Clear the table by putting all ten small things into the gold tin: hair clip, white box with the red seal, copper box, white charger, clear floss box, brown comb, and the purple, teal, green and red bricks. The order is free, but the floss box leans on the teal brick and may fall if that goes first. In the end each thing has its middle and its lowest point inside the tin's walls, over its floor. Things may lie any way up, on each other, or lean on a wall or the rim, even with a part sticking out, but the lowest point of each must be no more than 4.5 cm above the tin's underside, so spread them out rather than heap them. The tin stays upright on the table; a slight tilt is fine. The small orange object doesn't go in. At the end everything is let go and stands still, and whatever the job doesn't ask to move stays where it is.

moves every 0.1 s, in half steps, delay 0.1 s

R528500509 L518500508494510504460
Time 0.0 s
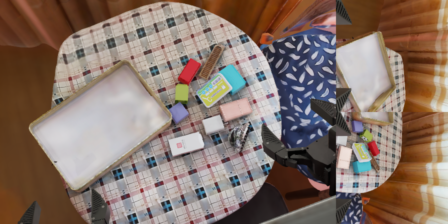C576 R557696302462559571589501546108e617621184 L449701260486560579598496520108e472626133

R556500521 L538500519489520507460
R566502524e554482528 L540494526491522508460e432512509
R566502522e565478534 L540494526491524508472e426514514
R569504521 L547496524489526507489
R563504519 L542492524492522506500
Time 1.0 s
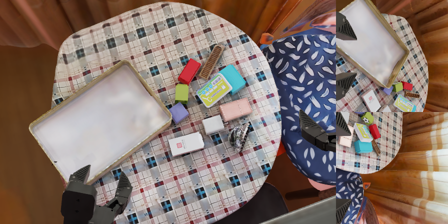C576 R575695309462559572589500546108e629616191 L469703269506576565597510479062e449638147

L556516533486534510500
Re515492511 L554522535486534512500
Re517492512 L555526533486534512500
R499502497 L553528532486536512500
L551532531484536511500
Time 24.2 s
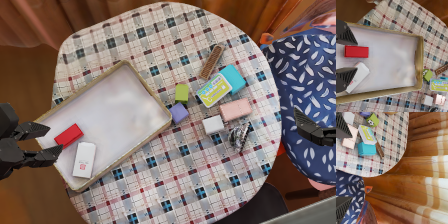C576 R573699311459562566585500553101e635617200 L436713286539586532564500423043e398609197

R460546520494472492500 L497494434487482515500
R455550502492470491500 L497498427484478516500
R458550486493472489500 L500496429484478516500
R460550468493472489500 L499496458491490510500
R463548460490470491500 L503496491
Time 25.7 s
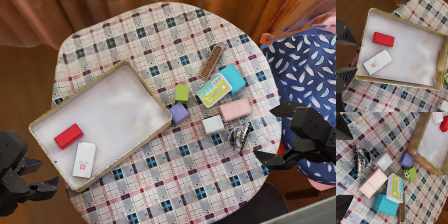C576 R552727295446580525541499591098e640626229 L435712269522594526576500436043e397601188

R493510489499494497500
R492508491499494497500
R493510489499494497500
R494510494499494497500
R496506494
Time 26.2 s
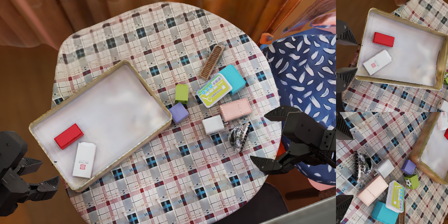C576 R550729292446582521536500593098e640627231 L435712269522594526576500436043e397601188

hold
hold
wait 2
R492512506
R484524511
R478528510
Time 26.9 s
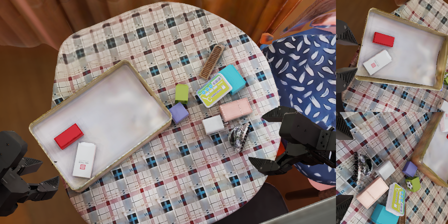C576 R549732293447582520535500594098e638629232 L435712269522594526576500436043e397601188

R479526508
R481522506
R485518506
R486514504
R489512503
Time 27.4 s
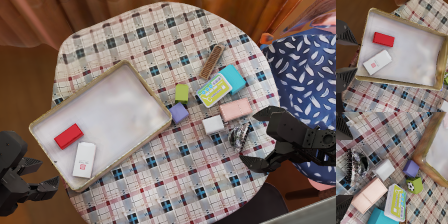C576 R545737294447582520535500594098e633634233 L435712269522594526576500436043e397601188

R489512503
R489512503
R489512503
R493508502
R496502501
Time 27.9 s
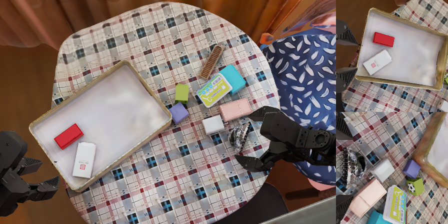C576 R543740295447582520535500594098e631636234 L435712269522594526576500436043e397601188

hold
hold
hold
R496500499499498502460
R498500499500498500460
R502500501500500500460
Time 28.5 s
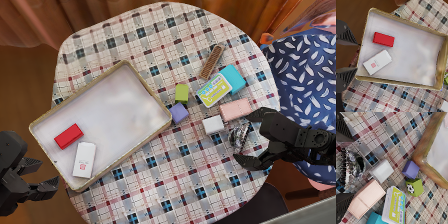C576 R543740295446582519534500594075e631637234 L435712269522594526576500436043e397601188

R502500501500500500460
R502500501500500500460
R502500501500500500460
R502500501500500500460
R499480502
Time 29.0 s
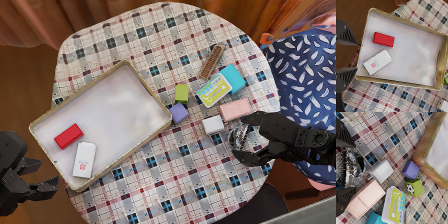C576 R542740295446582519534500594075e631637234 L435712269522594526576500436043e397601188

R495458503
R460430508
R430418513
R403412521
R394418522503502505490
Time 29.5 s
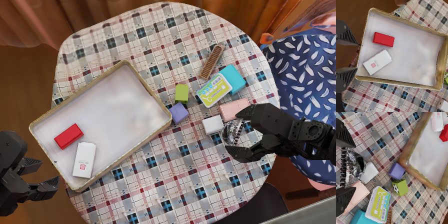C576 R533725297447583519534500594075e630637236 L435712269522594526576500436043e397601188

R430448515
R468476506
hold
hold
hold
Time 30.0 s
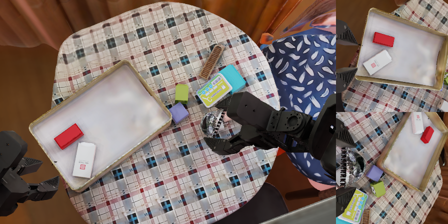C576 R524719298446582520535500594075e623643239 L435712269522594526576500436043e397601188

R491502501e496502505
R470506503496502505490e483512513
R439512507493504508490e465522524
R410514512492506512490e445532539
R382510514494504513490e427534554
R363504514494502513490e412532568
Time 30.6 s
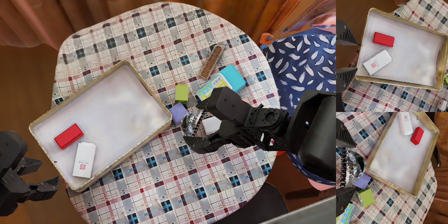C576 R510722299441579518538507592075e615646245 L435712269522594526576500436043e397601188

R346496513492500512490e400524581
R343488516496500507490e388512590
R348482520499496502490e385498593
R358476521503494499490e385482593
R379474530508496496490e391468588
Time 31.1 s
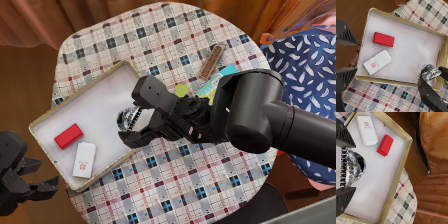C576 R469720302437576514538515591075e588649266 L435712269522594526576500436043e397601188

R402474535511496491490e403460578
R426476541512496489490e413454566
R443474540514498490490e427456554
R464480539513500492490e448464538
R477486524508500494490e467476523
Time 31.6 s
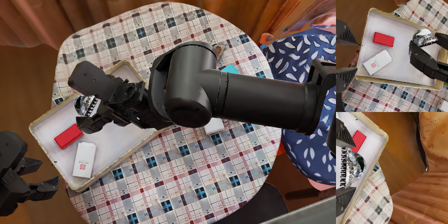C576 R452714310443579520537503593075e569641281 L435712269522594526576500436043e397601188

R492494512e486490510
hold
hold
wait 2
R502532501
R502560501
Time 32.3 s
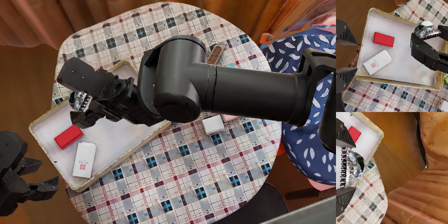C576 R450714312443580521537501593075e565639283 L435712269522594526576500436043e397601188

R505574497
R504566495
R501548496
R501540496
R501532498e488496498
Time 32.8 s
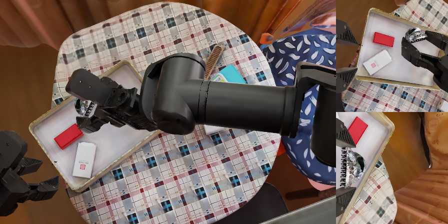C576 R450729312444580522537501593075e562640280 L435712269522594526576500436043e397601188

R503530497e489496501
R501524503
R500518500
R500514500
R500514500
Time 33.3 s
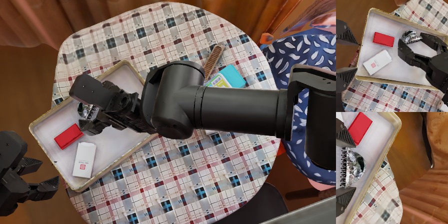C576 R451735312444580522537501593075e559640279 L435712269522594526576500436043e397601188

R499516497
R499516497
R501510496
R501506498
hold
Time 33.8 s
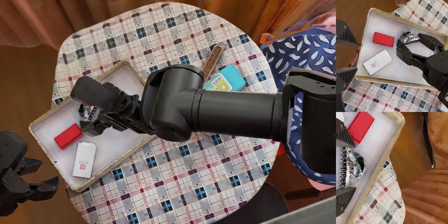C576 R451737312444580521537501593075e558640277 L435712269522594526576500436043e397601188

hold
hold
hold
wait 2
R501498498500498500514
R501496498500498500508
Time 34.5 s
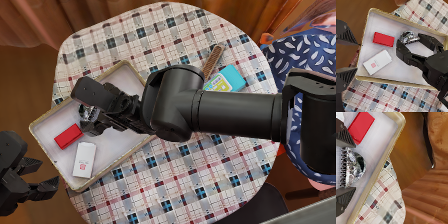C576 R450738311444580521537502593075e559640279 L435712269522594526576500436043e397601188

R513462504499496497506
R528430509499492496500
R548414522503480491500
R566424522503468484500
R544454521501480490500
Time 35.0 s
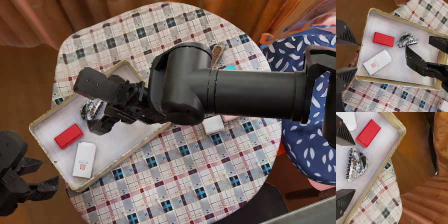C576 R458726311447584514526501597081e566637285 L435712269522594526576500436043e397601188

R513480517
hold
hold
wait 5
R502498501502496501500e503498503
R505498504504488499500e506488513
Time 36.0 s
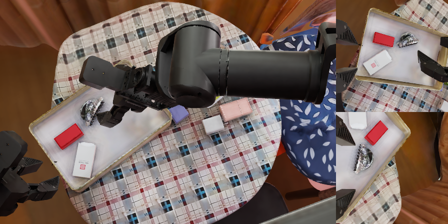C576 R462722313449585511520499598081e570632291 L435712269522594526576500436043e397601188

R513496513509480499500e509476524
R523496520514470496500e514462534
R542500524516462490500e519450540
R567506528513456485500e524442544
R592510533511454480500e529434545
